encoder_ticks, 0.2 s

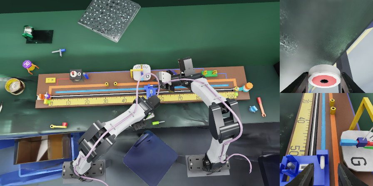R joints 13 118 76 -20 -57 -63, 400 -69 111, 6 87 -49, 100 -2 9, 27. L joints -51 121 87 -70 -3 13, 216 55 49, -11 23 -97, -90 -43 0, 35. Camera 81 24 1084, 27 -1 -96, -5 -100 0
2199,3391,2915,1819,1404,1329,27,1462,3424,3038,1248,2010,2192,35

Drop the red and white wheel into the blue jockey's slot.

2199,3391,2915,1819,1404,1329,28,1462,3417,3035,1248,2008,2190,0
